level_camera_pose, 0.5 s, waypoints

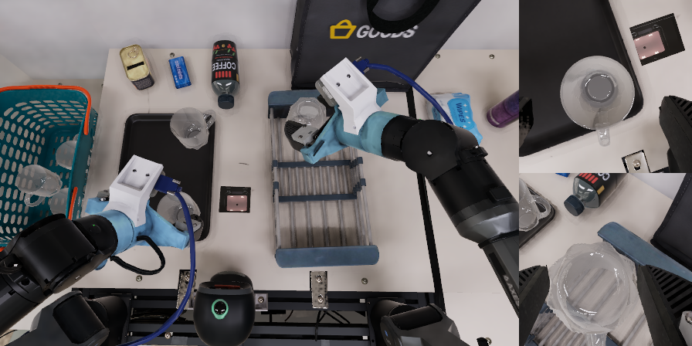R 84 494 250, -48 70 54, 76 2 65, 67. L -174 545 86, 14 93 33, 93 -2 -36, 93. Camera 832, -1 96 28, 100 1 0
R521624313452570554576502565067 L457636271514593533593498464093

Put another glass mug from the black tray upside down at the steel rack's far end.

R521624314454569556577499564026 L456636272513593535594499465093
